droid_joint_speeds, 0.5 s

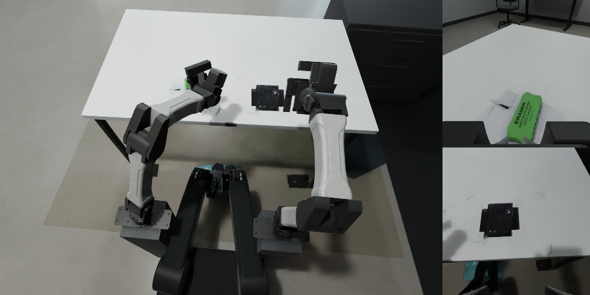R joints -1 76 87 -52 1 -1, 338 -257 228, 75 -3 -66, -1 -100 2, 73. L joints -29 115 89 -14 -57 -34, 500 125 99, 77 54 -34, 57 -82 -1, 18. Camera -199 -32 852, 50 2 -87, 8 -100 2

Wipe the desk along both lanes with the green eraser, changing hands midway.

[0.00, 0.00, 0.00, 0.00, 0.00, 0.00, 0.01, -0.02, 0.14, 0.12, -0.03, -0.09, -0.08, 0.73]
